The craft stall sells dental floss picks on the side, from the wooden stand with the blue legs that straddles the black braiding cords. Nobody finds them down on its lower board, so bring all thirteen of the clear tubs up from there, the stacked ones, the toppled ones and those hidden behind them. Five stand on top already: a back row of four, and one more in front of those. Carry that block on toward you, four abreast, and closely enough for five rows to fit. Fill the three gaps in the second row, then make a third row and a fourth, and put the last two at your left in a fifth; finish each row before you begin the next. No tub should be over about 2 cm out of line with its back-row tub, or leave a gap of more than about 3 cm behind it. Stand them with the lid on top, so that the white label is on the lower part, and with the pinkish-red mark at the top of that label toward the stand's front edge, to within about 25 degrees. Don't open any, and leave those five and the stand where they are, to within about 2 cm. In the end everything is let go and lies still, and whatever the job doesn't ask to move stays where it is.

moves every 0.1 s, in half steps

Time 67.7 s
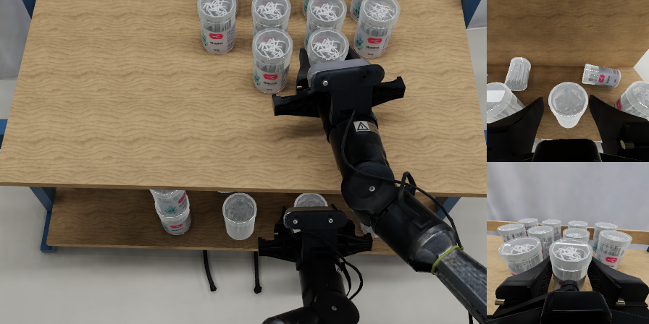C563 R526664373484516597599501516050 L525721339495551586600499506066

R498510504 L508498507
R498510504 L508498507
R498510504 L508498507
R498508504 L506500504502504502460
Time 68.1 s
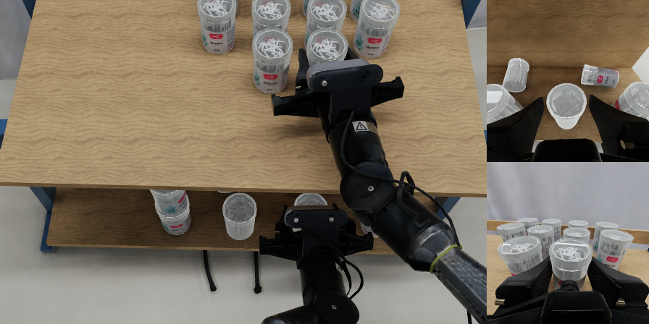C563 R525665373484516597599500516050 L525721339496550586600499505066

R498506502 L502500502500502502460
R500502500500500500514 L500498500500502500460
R500498496500500500511 L500496500500500500460
R503496488500500500508 L500488494500500500460
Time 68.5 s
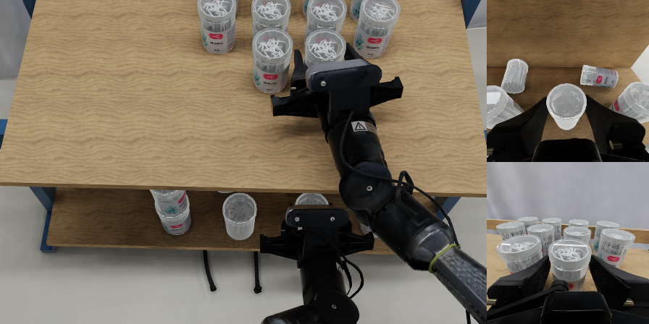C563 R525665373484517597599500517061 L526721340497550587600499504051

R503494478 L499480488500500500460
R507492460 L500470470
R510488447 L499460456
R515486433 L496454438498500502490
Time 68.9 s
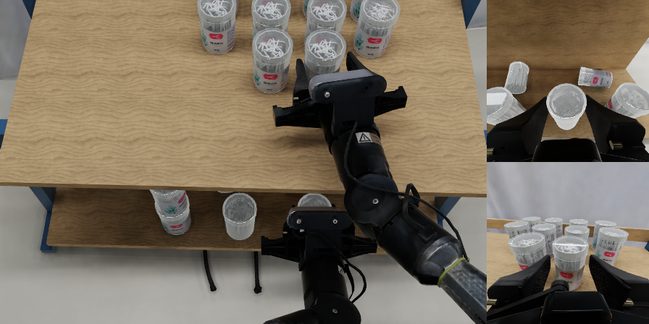C563 R526664369483517597598501517060 L526718338498550587600499503051

R519484425502500498500 L493452425498502504490
R523488429509494493500 L485450427493514512490
R524492437515488489500 L478448434491526517490
R521496449517484485500 L475452448491536521490
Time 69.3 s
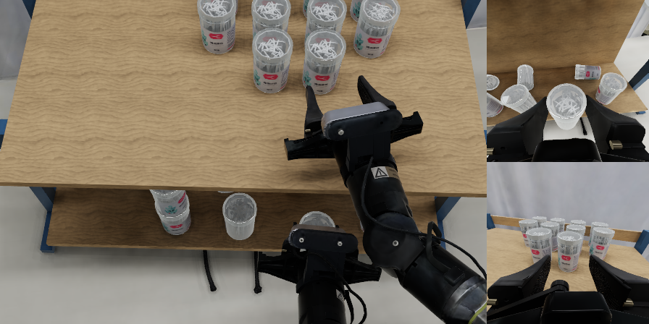C563 R529662357479513597597495522060 L525708326504552585600505492051

R519496457519482485500 L479458458489542521490
R517498463519480485500 L480464465489544521490
R512500465517478485500 L478466468491544521490
R508502464515478485500 L476468472493544520490
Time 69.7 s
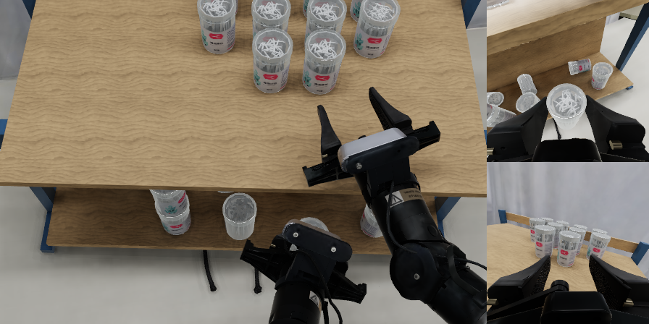C563 R531662351469505595594484532060 L522702321518558580593516467051

R505502462515478485500 L478470472493546520490
R501506454515478485507 L478472472495546518490
R497508448515476485507 L480472471495546518490
R492508441515474487500 L478474470497546516490
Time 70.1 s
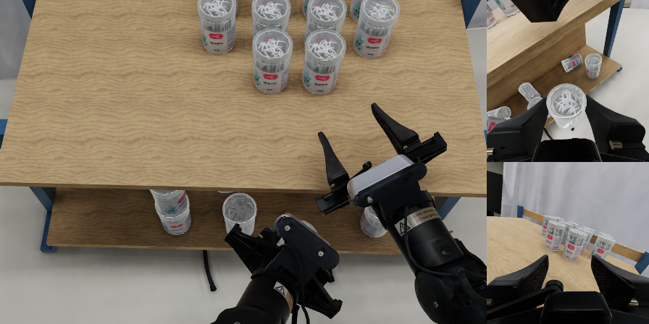C563 R531664344457503590586473542067 L518696317530563572579525444051

R488506437517472489500 L478474468499548516490
R482506435515472491500 L478474468501548514490
R480508435515472491500 L478474466503548512490
R478514436513472491500 L480474467505548510490
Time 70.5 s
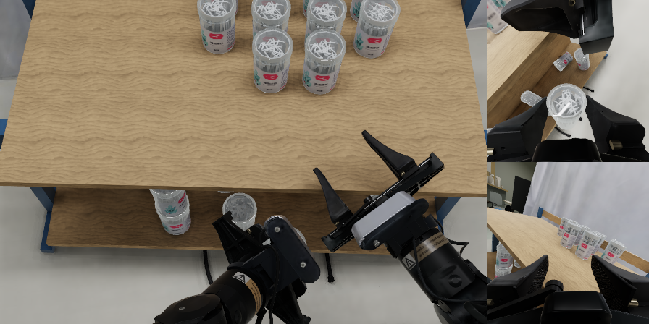C563 R529667335444501583576463553067 L513692314542566562559533426051

R478518438513472491500 L480476465507546511490
R478524438511472491500 L482476465509544509490
R478524440511472493500 L482478465511542509490
R478526440511472493500 L482478467512542507490
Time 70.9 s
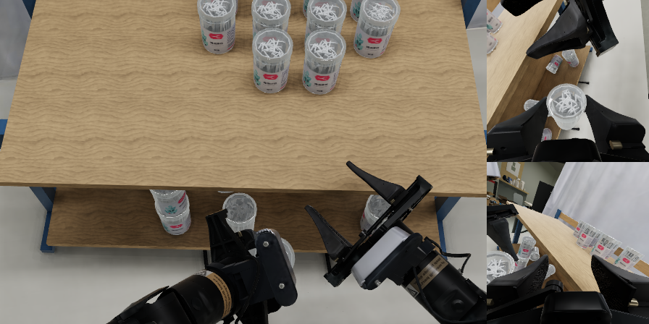C563 R526671327433502574566456561067 L509690309550567555538540416051

R478528442509472493500 L482478467512542505490
R476530442509470493500 L482478469514542505490
R474532444507470490500 L482478467514542505490
R472532446505468492500 L480484465512542505490
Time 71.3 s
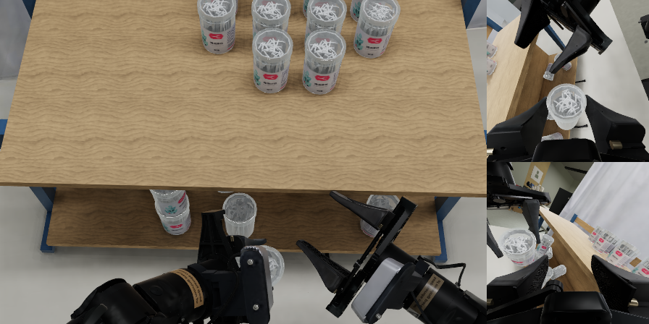C563 R521677317421504561550448569067 L505686305560566546512549414051

R469536448503468492500 L478486462512542505490
R465538450501468492500 L480488463510538503490
R461538451501468492500 L482490465510536503490
R472526466498478496500 L492494473504524500490
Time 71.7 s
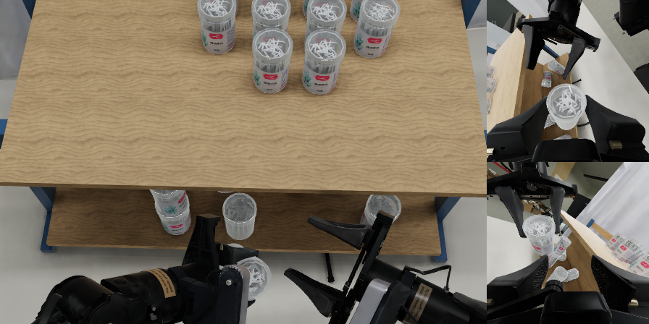C563 R516683310412509547535445575067 L502684301567565537492555417051

R472522468500480496500 L495496478502518498490
R472520468500480496500 L497496482500514496490
R472518468500480496500 L495496482500512496490
R480510477500486498500 L499496484498508496490
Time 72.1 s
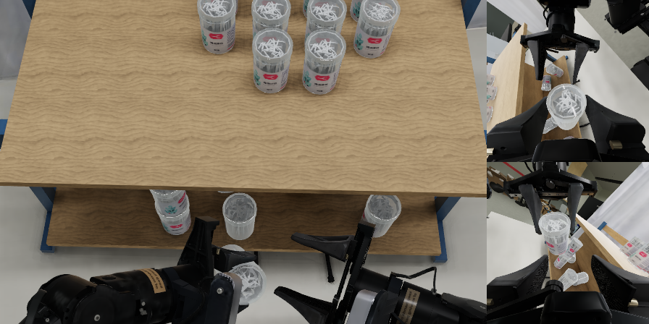C563 R513687306409512538526444579067 L500684300569564534485558420051

R481504481502488500500 L501496486496506496490
R481502485502490502500 L503496486494502496490
R479500487502488502500 L503496488494502496490
R479498487502488502500 L503496488494502496490
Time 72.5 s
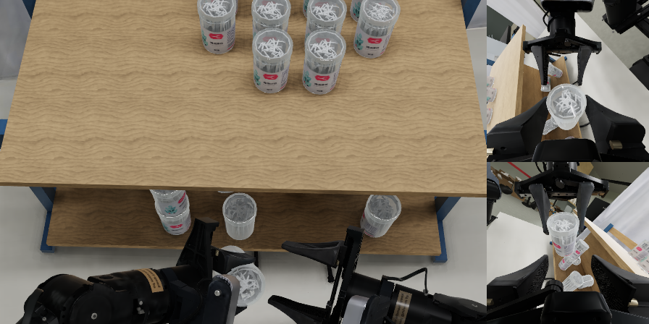C563 R511688304407514534521444580067 L500684300569564532484558420051

R483496487502490502500 L503496488494502496490
R483498487502490502500 L503496490
R483498487502490502500 L500498494
R485496489502492502500
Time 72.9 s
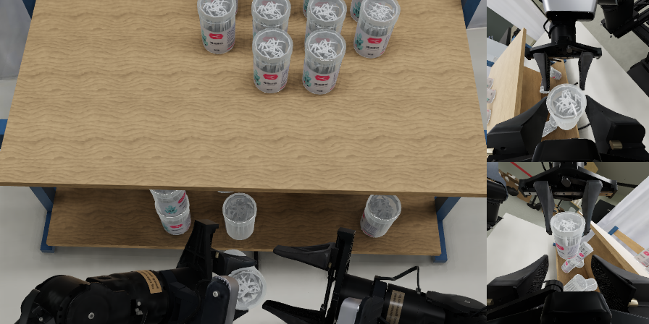C563 R508689303406515530516443581067 L500683298571564531484556419051

R489494491
R492494495
R494494498
R496494498
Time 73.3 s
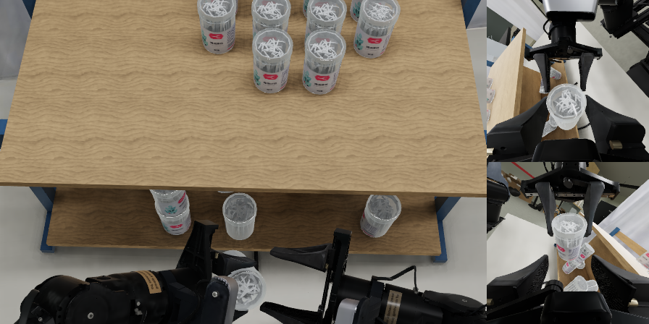C563 R507689302405515529516443581067 L500683298571564530484556419051

R496494496
R496494496
R498496498
hold
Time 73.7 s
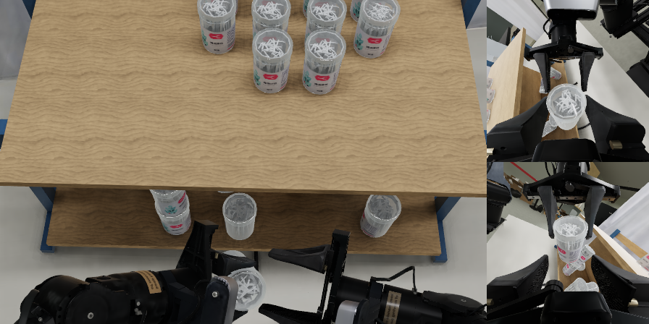C563 R507689302405514527515443581067 L500683298571564530484556419051

hold
hold
hold
hold
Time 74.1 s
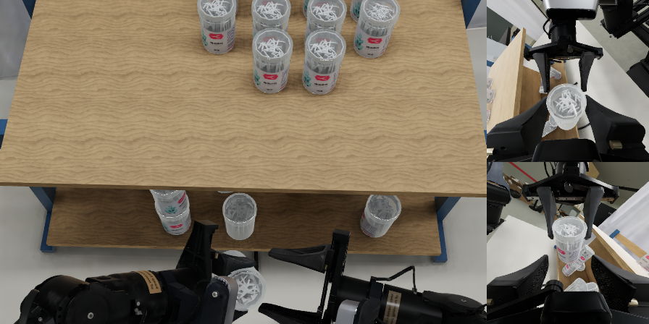C563 R507688302405513528515443581067 L500683298571564530484556419051

hold
R486502505
R469504510
R455506515
R449510521
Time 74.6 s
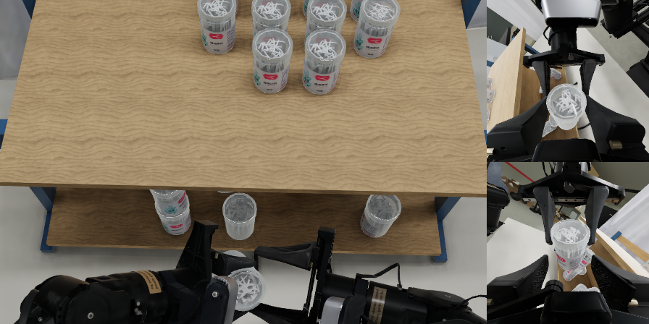C563 R501689303404512526515444581067 L500683298571564530484556419051

R454512521
R463512518
R473510514
R477508511
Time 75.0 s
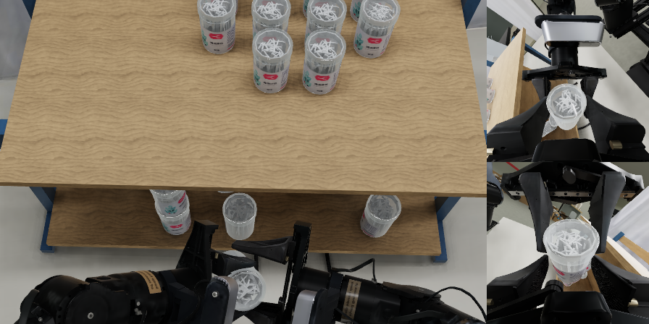C563 R495690305404512527515443581067 L500683298571564530484556419051

R487506509
R496506506
R500506504
R500506504
R500506504
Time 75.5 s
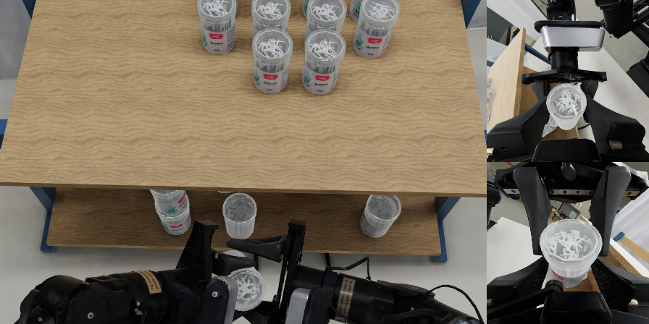C563 R494690305405512527516443581067 L500683298571564530484556419051

R500506504
R500504502500502496460
R500502502500500498460
R500500500502500498460
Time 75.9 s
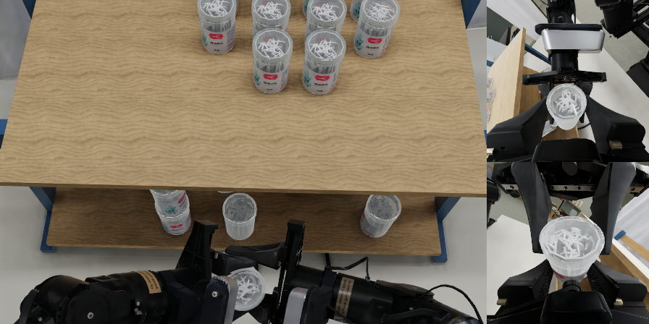C563 R494691306405514528515443581047 L500683298571564530484556419051

R500498500502500500460
R500498500502500500460 L500498500500500500514
R500498500500500500460 L498498500500500500514
L492490495500500500512
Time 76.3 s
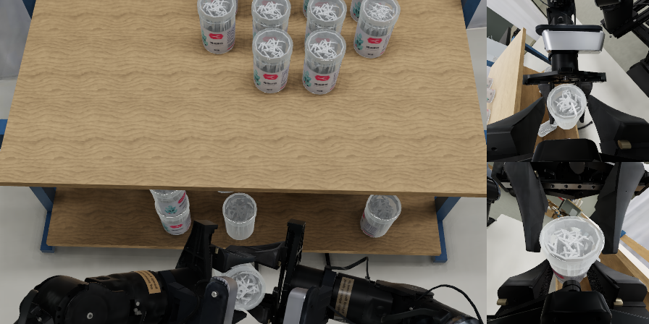C563 R494691306405514528515443580047 L500683298571564530484556419062

L484486493
L473476488
L463468485
R508486507498510502490 L451458481
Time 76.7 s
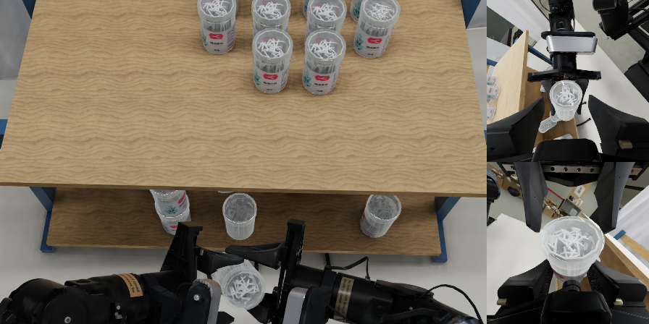C563 R494691306405515528515443580047 L495679296571563530485556419064

R515476513494520502490 L441452480500496500500
R528462524490532503490 L446470494498482494500
R538456531486540503490 L453488509497468488500
R544454535482542503490 L466510526495458484500
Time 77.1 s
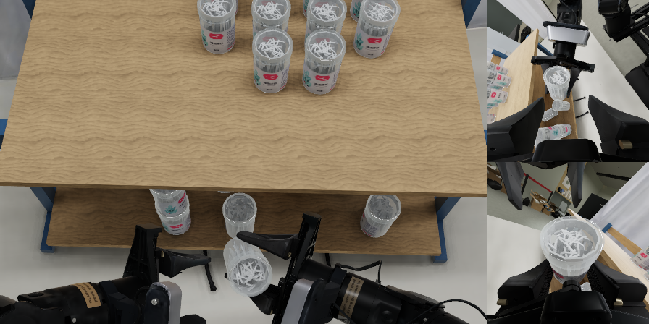C563 R498685310411515543529446579047 L487674294571560537496556417064

R548454537480544503490 L473524538493454480500
R549448539478542503490 L479528547495452478500
R551446542478542503490 L483530549498452476500
R553450542478538501490 L485528551498452474500
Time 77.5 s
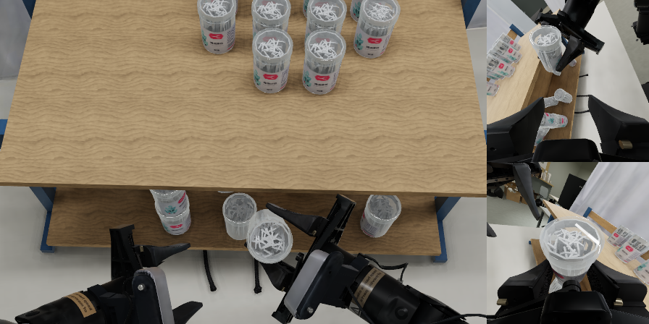C563 R505676317424520562549455575047 L484680301565554553523552418064

R553454544478534501490 L485528549498454474500
R555460546478530501490 L485528549500454472500
R557464550478530501490 L485530547500454472500
R559472554478528501490 L485532549500454472500
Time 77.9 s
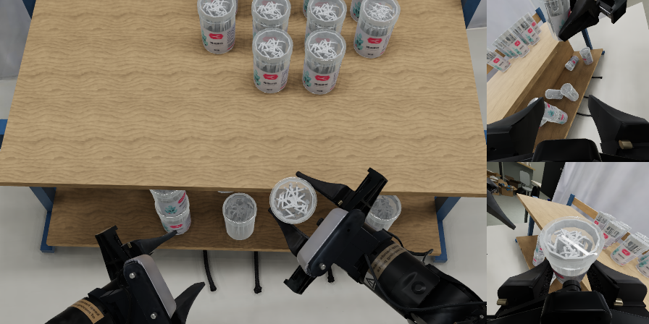C563 R514670325436529571562464570047 L481685307558546568550545426064

R558476558476526500490 L485536549500456472500
R558484560476522502490 L485536547500456474500
R554494560476516502490 L485536545500456472500
R550502559478512503490 L483534543500454472500
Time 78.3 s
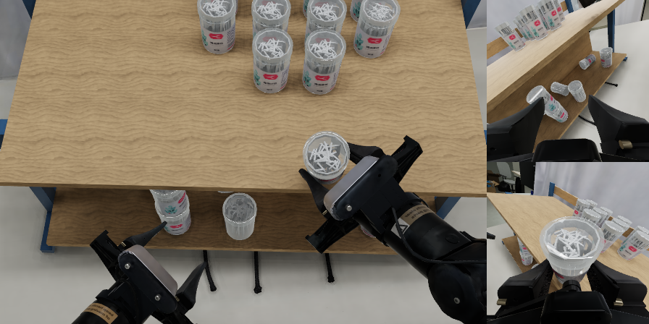C563 R523666335445537575572474565047 L480691314546539580572535441064

R550504559478512503490 L483534541500454474500
R552506560480510503490 L481532539500454474500
R552506560482510503490 L479532537498454476500
R550508557482508505490 L480532535498454476500
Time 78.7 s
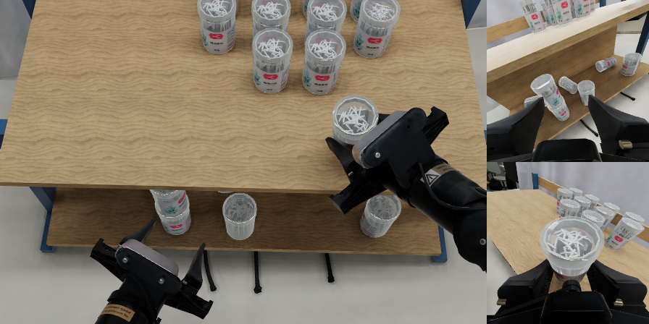C563 R532666345450544574577483562047 L477697320530536588589523461064

R550508557484506507490 L482532533499454478500
R550508557483504509490 L484528531501454478500
R547508551485504509490 L486520529501458478500
R534506536490502505490 L490512523503468484500
